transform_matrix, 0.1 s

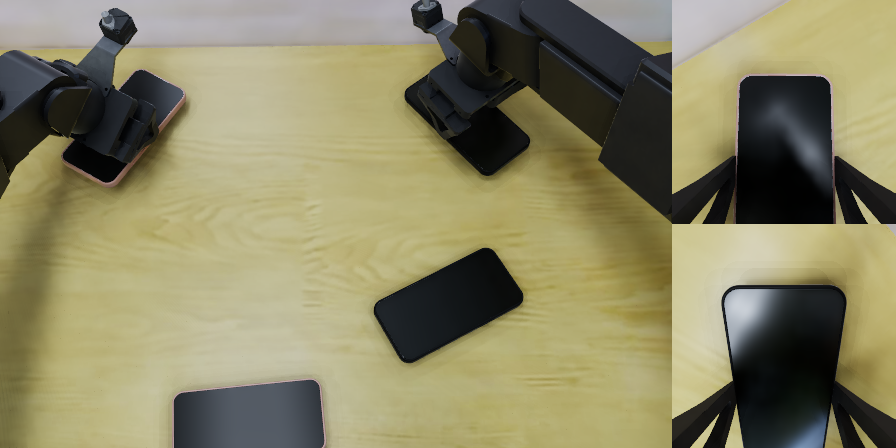R 596 -199 27, 5 2 -100, 52 -85 1, 73. L 625 197 40, 38 -28 -88, -60 -80 -1, 73. Camera 117 14 760, 43 -5 -90, -12 -99 0
right matrix: 0.851 0.522 0.052 0.596 0.522 -0.853 0.016 -0.199 0.053 0.013 -0.999 0.027; gripper: 0.073
left matrix: 0.700 -0.605 0.379 0.625 -0.539 -0.796 -0.275 0.197 0.469 -0.012 -0.883 0.040; gripper: 0.073

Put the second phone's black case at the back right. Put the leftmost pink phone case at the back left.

right matrix: 0.863 0.501 0.071 0.604 0.500 -0.866 0.032 -0.201 0.078 0.008 -0.997 0.031; gripper: 0.033
left matrix: 0.737 -0.539 0.408 0.634 -0.477 -0.842 -0.251 0.196 0.479 -0.010 -0.878 0.035; gripper: 0.033
